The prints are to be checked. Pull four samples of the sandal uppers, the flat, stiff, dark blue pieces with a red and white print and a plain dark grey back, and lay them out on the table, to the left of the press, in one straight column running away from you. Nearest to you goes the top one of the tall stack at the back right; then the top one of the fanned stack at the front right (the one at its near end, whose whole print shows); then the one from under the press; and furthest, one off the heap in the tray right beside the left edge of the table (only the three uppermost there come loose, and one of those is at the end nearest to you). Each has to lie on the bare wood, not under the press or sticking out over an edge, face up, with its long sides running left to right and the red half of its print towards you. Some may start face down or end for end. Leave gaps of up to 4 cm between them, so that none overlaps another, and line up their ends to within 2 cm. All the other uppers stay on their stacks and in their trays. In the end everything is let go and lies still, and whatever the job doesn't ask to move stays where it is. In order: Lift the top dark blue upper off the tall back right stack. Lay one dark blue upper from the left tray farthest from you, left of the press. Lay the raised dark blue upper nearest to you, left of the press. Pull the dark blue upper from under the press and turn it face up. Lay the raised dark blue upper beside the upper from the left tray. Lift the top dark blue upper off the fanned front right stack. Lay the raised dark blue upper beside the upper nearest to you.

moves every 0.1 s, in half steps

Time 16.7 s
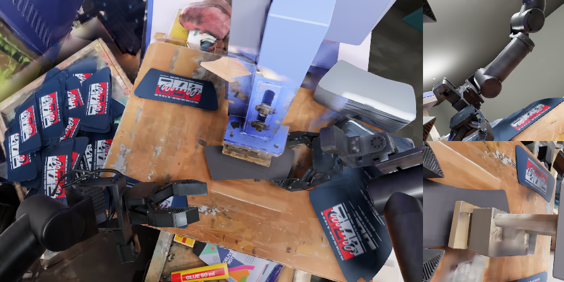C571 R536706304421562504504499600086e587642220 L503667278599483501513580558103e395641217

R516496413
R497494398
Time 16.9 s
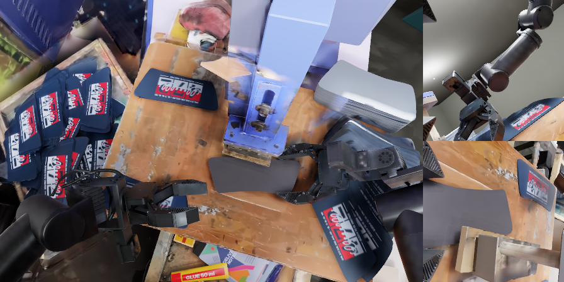C571 R537705296421562504504499600086e591643211 L503667278599483501513580558103e395641217

R490472404489506506500
R495452417478512511500
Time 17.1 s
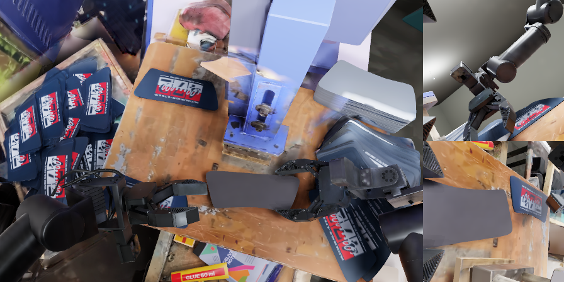C571 R536701287419559503507506600086e594642201 L503667278599483501513580558103e395641217

R510432420471518518500
R520420410467520525500
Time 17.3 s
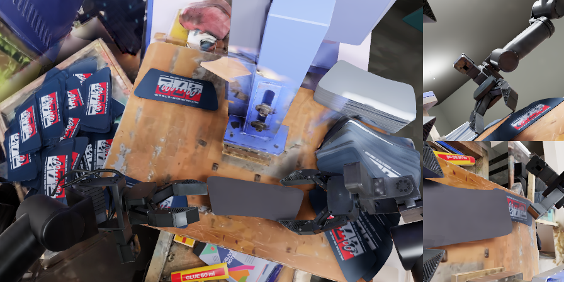C571 R536693278415552502513518598086e597640193 L503667278599483501513580558103e395641217

R528430410456526534500
R527440417448532542500e497486411
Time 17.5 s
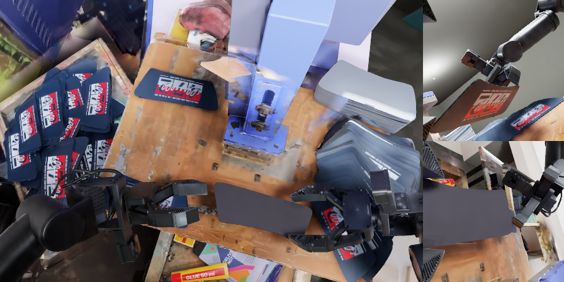C571 R539685270408540503518537591086e599638185 L503667278599483501513580558103e395641217

R495456450442534547500e471510443
R462462484441534551500
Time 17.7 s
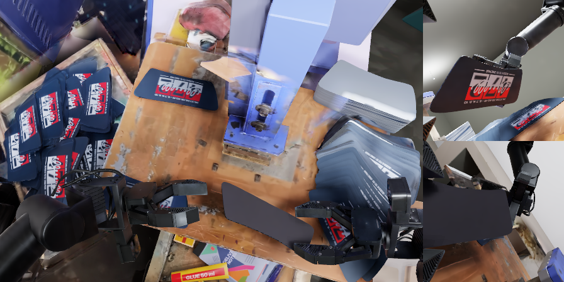C571 R537680265403524507520559578086e596639179 L503667278599483501513580558103e395641217

R450456496449526548500
R456448497455520540500
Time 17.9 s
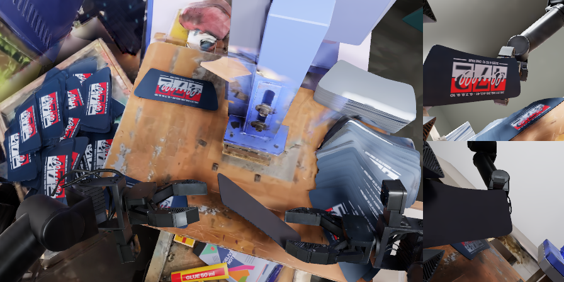C571 R532675265401509513515575564086e592642178 L503667278599483501513580558103e395641217

R478468501476512521500
R494492501495504505500
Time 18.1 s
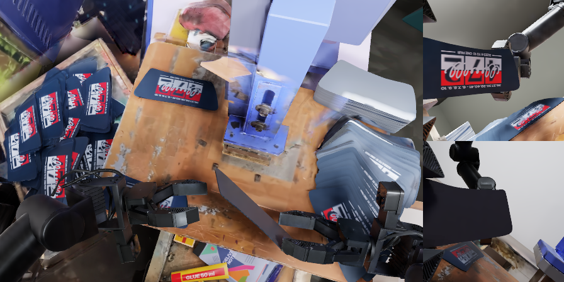C571 R530673265401504515512580559086e590643177 L503667278599483501513580558103e395641217

hold
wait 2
L523496501
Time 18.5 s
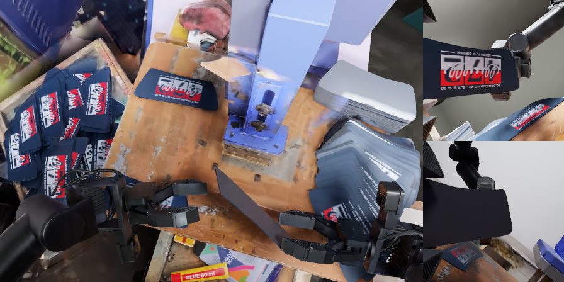C571 R530673265401504515512580559086e590643177 L503668278599484501513580558103e395641217

L546490503500498502500
L558482502
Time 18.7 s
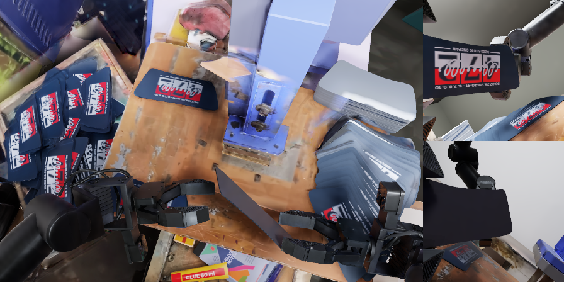C571 R530673265401504515512580559086e590643177 L508667279599485502511581558103e397643217

L558480502
L546484503
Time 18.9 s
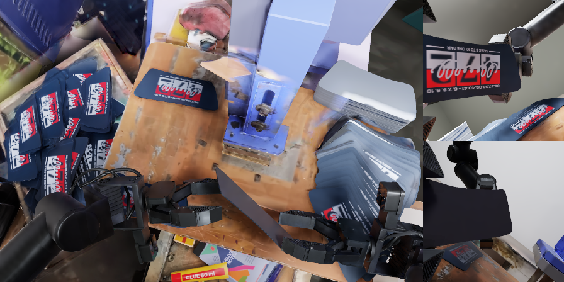C571 R530673265401504515512580559086e590643177 L514666279599485502511581558103e399644218

L533488501
L518494500502498498487
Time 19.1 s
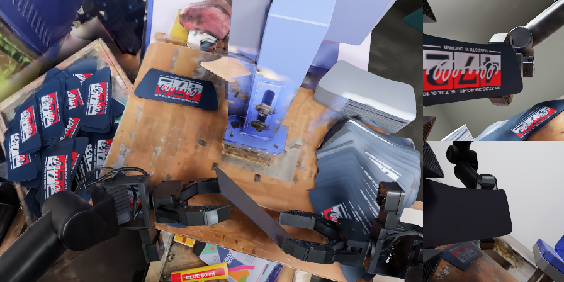C571 R530673265401504515512580559086e590643177 L516665279599484502512580558102e401645219

L510496500502498500487
L504498499500500500474
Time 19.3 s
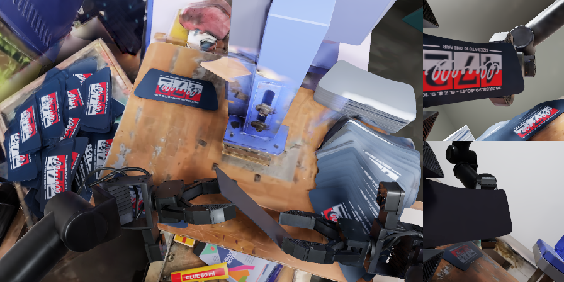C571 R530673265401504515512580558086e590643177 L517665279599484502511580559091e401646219

L502498498500500500480
L500498500500500500487
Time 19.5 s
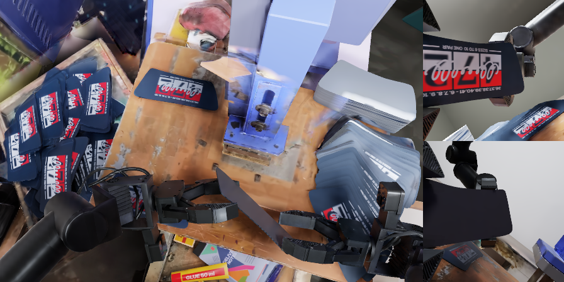C571 R530673265401504515512580558086e590643177 L517665279599484502511580559088e401646219

L500498500500500500487
L500498500500500500487
L500498500
R500500500500500500518
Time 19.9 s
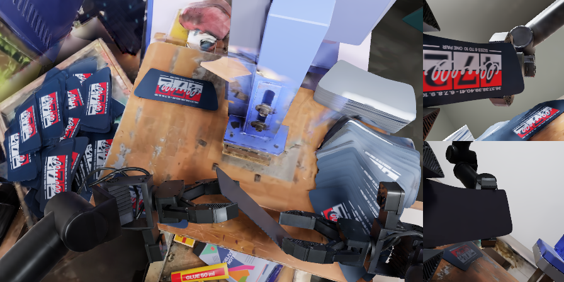C571 R530673265401504515512580559087e590643177 L517664279599484502511580559088e401646219

R502500500500500500518 L500500498
R510500498500500500514
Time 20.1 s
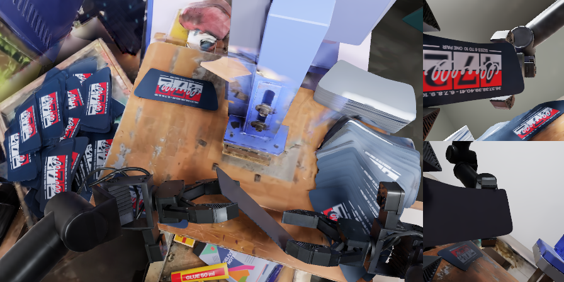C571 R530673265401504515512580559100e590643177 L517664279599484502511580559088e401646219

R518500496500500500506
R541500493 L470516525476494513490
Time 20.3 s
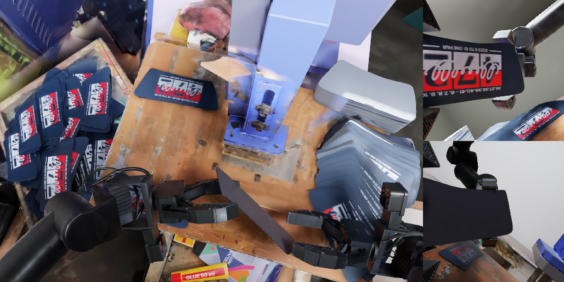C571 R532673264401504515512580559104e591642177 L517665280599486504510583556088e401645219

R560498491 L441532551454486526490
R569512496502510479500 L408546569442482535490
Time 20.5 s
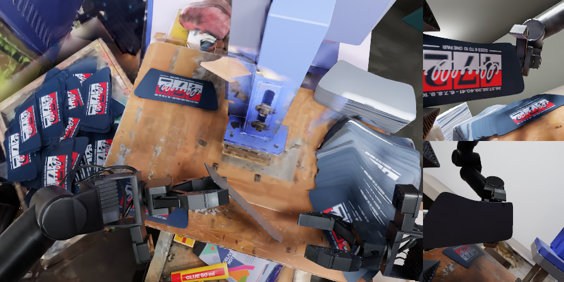C571 R538673264402506517515580559104e593640175 L510668285599497511498592538088e396642220

R569526500503520458500 L390554568430480537490
R581538495511526445500 L380560570428480538490
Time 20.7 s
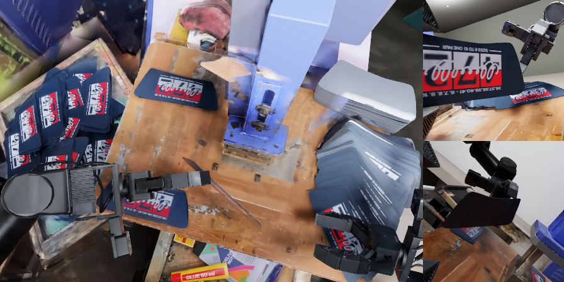C571 R546676265406523525534574559104e595637170 L499674292598514516484598511088e391638223

R592548493517526437500 L382562570430480535490
R589548485523524434500 L387564575431480533490
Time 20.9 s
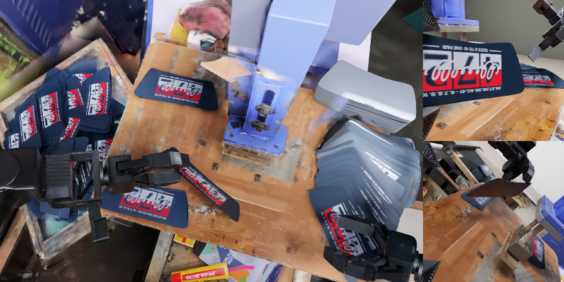C571 R556682265417542537556558559104e594633161 L487680299594530517472595483088e387634228

R582544481524522430500 L390568579429480531490
R563538470522522430500 L400568587427478530490
